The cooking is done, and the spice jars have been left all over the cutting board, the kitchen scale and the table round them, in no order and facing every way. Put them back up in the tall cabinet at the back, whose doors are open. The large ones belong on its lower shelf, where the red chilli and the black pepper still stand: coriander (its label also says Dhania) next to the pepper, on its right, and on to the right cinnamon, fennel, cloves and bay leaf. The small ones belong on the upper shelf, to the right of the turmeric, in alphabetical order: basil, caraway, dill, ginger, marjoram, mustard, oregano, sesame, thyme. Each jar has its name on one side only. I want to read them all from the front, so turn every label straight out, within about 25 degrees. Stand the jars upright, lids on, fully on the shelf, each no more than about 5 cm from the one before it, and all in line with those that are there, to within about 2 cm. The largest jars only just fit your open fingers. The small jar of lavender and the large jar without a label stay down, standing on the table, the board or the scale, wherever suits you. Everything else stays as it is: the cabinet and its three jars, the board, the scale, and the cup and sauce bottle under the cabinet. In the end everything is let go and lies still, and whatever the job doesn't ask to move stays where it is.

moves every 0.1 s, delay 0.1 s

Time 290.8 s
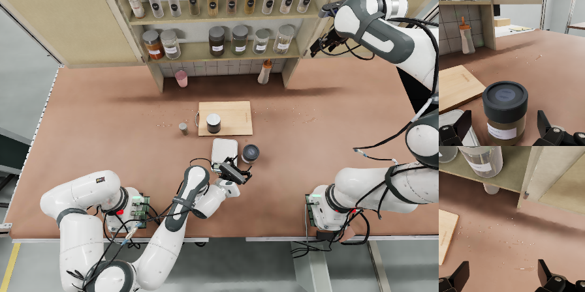C569 R615663422494598518595500532084e635594291 L532731319560536571576501435084e422668206

L500501498
L500501498
L500501498
L500501499
L500501499
L502509500
L504516501
L508533505
L513548509
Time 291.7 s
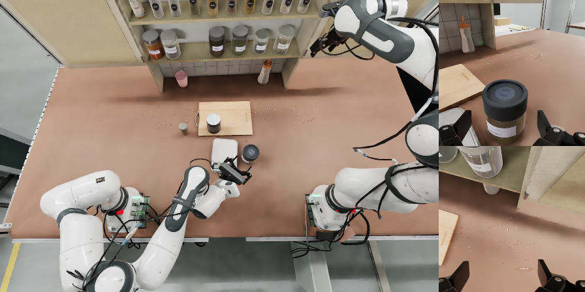C569 R615663422493598518595500532084e635594291 L532733318560537571576501435084e422668206

L520555520
L527557531
L533544539503501499500
L537533541503502498500
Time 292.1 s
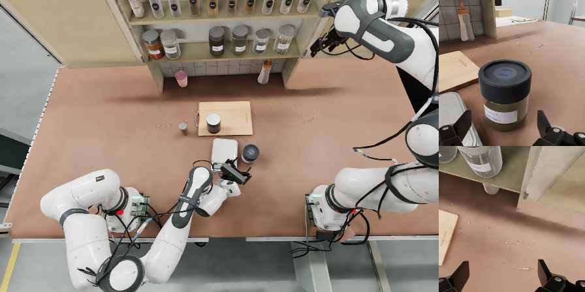C569 R615663422493598518595500532084e635594291 L534745322559539571577500436084e426675209

L536520536502503498500
L533513530501503498500
L526508523501503499500
L521505518502503499500
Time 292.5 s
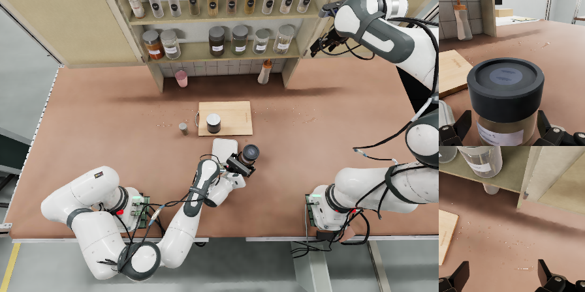C569 R615663422493598518595500532084e635594291 L541751332559538571577499436084e435682217

L514505512502503500500
L510506509503503501500e507511511
L508506507503503501500
L507507506503503501500
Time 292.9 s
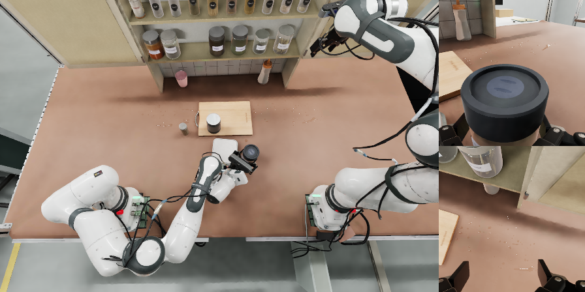C569 R615663422493598518595500532084e635594291 L543750334559538571577498437084e437682220

L506509505502503501500
L506508505502503501500
L507508505
L506508505
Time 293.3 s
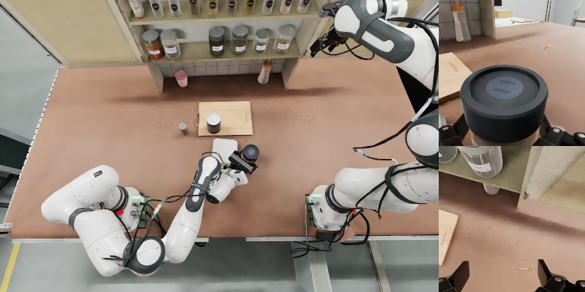C569 R615663422493598518595500532084e635594291 L544750335559538571577499436084e438683221

L506507505
L505506504
L503503502
hold
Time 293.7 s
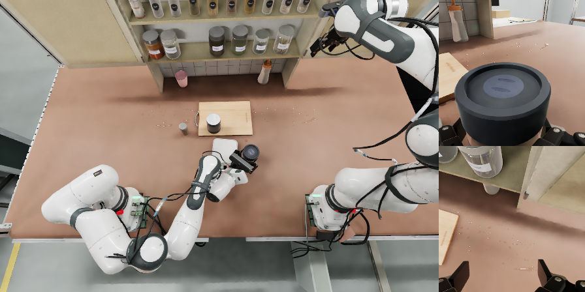C569 R615663422494598518595500532084e635594291 L545752336560537570576500435084e439684222

L500499499
L500497498
L499497499
L499497499
L499497499
L499497499
L499497499
L499497499
L499497499
L502497501
L505497504
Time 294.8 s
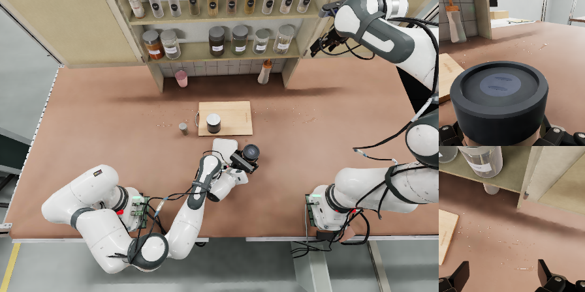C569 R615663422494598518595500532084e635594291 L546752336561537570575501434084e439686223

L507500507
L510502510
L509504510
L508504509
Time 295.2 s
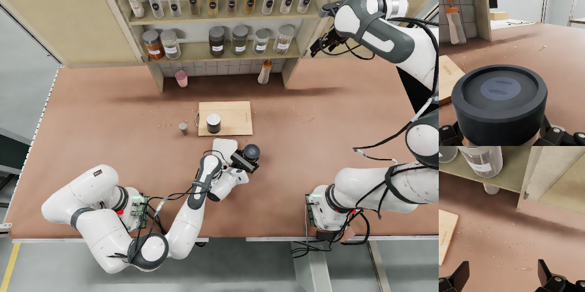C569 R615663422494598518595500532084e635594291 L547751336561536570575500434084e439686223

L506505508499499501475
L504506506500499501475
L503505505500499501475
L503505505500499501478
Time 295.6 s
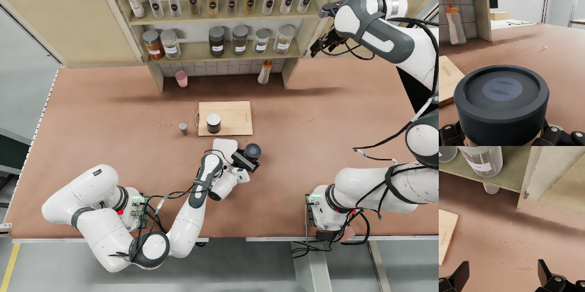C569 R615663422494598518595500532084e635594291 L548751337561536570575500434081e440686224

L501499503499500501478
L498492501500500501478
L493476501
L488460500499499501490e500456495
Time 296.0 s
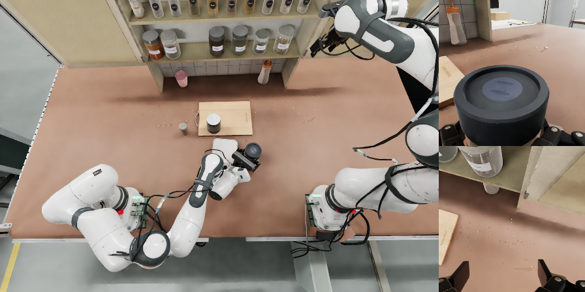C569 R615663422494598518595500532084e635594291 L548751338561536571576500435081e440685224

L479444512499494501490e500442494
L468434523498489501490
L458432538497484500490
L452435547497482500490
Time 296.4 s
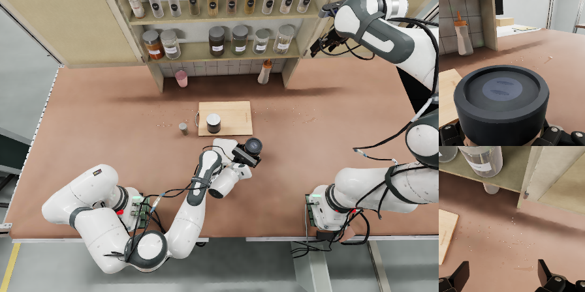C569 R615663421494598518595500532084e635594291 L546738343557535574579502439081e441677224

L446443552497481500490
L444449554497482501490
L443455556497483501490
L443457556497483501490
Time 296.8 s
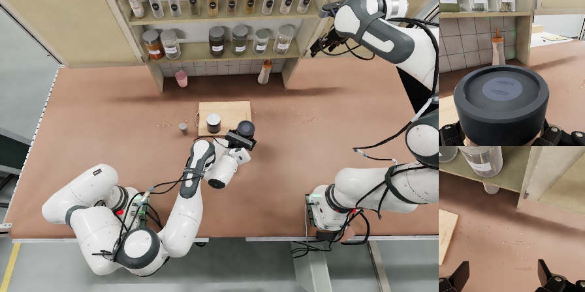C569 R615663421494598518595500532084e635594291 L533721360542534584589500455081e442663226

L443459557497484501490
L444460557497484501490
L445462557497484501490
L446463557497485501490
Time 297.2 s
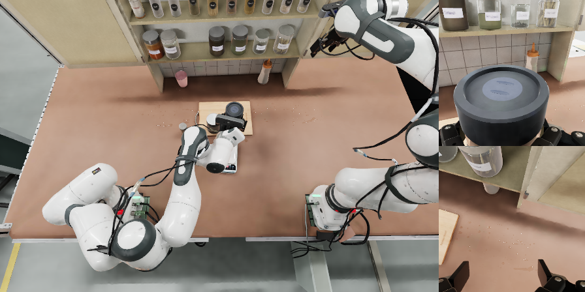C569 R615663421494598518595500532084e635594291 L518708379526535590596500473081e444655232

L447464558497485501490
L448465558497486501490
L450465560498486501490
L454465561498487501490
